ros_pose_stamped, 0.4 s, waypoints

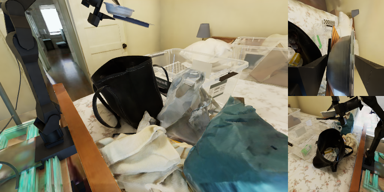R 396 122 521, 85 14 -51, 53 -14 83, 50. Camera 112 -554 509, 44 74 -51, 84 -54 -6
pose: {position: {x: 0.3957, y: 0.1224, z: 0.5211}, orientation: {x: 0.634, y: 0.596, z: 0.411, w: 0.272}}
gripper: {position: 0.0504}

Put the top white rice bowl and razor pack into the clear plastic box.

pose: {position: {x: 0.4013, y: 0.1203, z: 0.5303}, orientation: {x: 0.629, y: 0.589, z: 0.423, w: 0.282}}
gripper: {position: 0.0392}
